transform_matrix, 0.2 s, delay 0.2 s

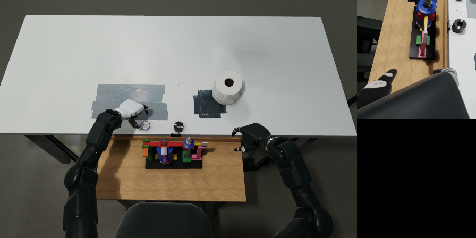R 464 -237 174, -8 64 -77, 99 13 0, 54, tips -16 76 196, -9 142 189, -19 101 133, -40 110 125, -61 122 120. L 595 146 68, -25 -58 -78, 91 -42 2, 66, tips 62 73 159, 54 171 157, 50 112 118, 72 114 107, 94 120 97. Camera 77 -37 1145, 44 2 -90, 5 -100 0
right matrix: -0.095 0.992 -0.083 0.464 0.759 0.126 0.638 -0.237 0.644 -0.002 -0.765 0.174; gripper: 0.054; thumb: -0.016 0.076 0.196; index: -0.009 0.142 0.189; middle: -0.019 0.101 0.133; ring: -0.040 0.110 0.125; little: -0.061 0.122 0.120
left matrix: 0.337 0.908 -0.249 0.595 0.702 -0.419 -0.577 0.146 -0.628 0.019 -0.778 0.068; gripper: 0.066; thumb: 0.062 0.073 0.159; index: 0.054 0.171 0.157; middle: 0.050 0.112 0.118; ring: 0.072 0.114 0.107; little: 0.094 0.120 0.097

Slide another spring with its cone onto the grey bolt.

right matrix: -0.095 0.992 -0.082 0.464 0.760 0.125 0.637 -0.237 0.643 -0.002 -0.766 0.174; gripper: 0.059
left matrix: 0.318 0.916 -0.245 0.597 0.708 -0.402 -0.581 0.151 -0.631 0.012 -0.776 0.042; gripper: 0.072
